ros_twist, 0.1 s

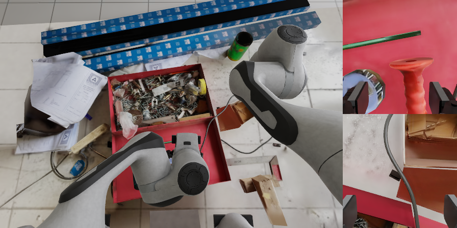R 575 -325 235, -2 0 -100, -88 -48 1, 72. L 326 -83 195, 23 2 -97, -2 -100 -2, 50. Camera 279 -41 927, 27 0 -96, 0 -100 0

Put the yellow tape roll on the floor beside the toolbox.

right_twist: {linear: {x: 0.085, y: 0.137, z: -0.042}, angular: {x: 0.01, y: 0.03, z: 1.22}}
right_gripper: {position: 0.061}
left_twist: {linear: {x: -0.044, y: 0.264, z: 0.041}, angular: {x: 0.10, y: 0.13, z: -0.86}}
left_gripper: {position: 0.059}
